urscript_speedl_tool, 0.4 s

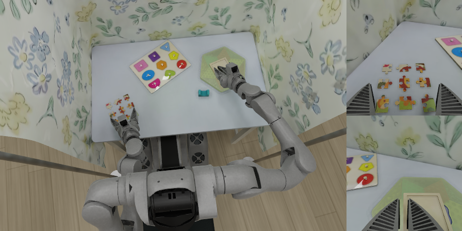R 232 1177 630, -32 61 72, 91 0 41, 15. L -276 1195 372, -34 62 70, 90 0 44, 119. Camera 1272, -1 96 29, 100 1 0

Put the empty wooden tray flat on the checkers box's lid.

halt
